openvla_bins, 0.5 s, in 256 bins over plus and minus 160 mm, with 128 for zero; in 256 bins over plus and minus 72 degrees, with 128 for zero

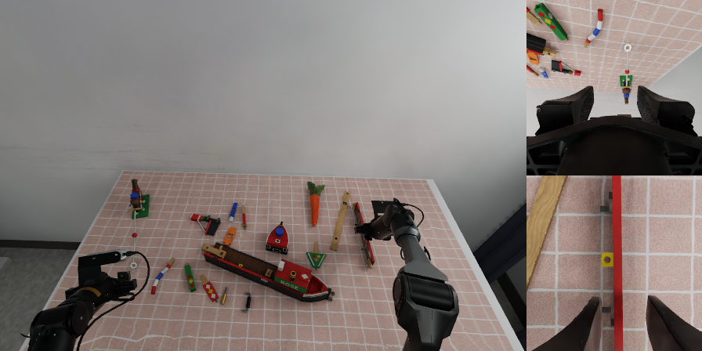R 367 204 952, 1 43 90, 100 0 -2, 30. L -370 256 697, -11 3 99, -99 11 -11, 54. Camera 890, 0 -70 -71

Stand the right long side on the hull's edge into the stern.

125 136 148 129 127 128 78 128 128 128 128 128 128 141
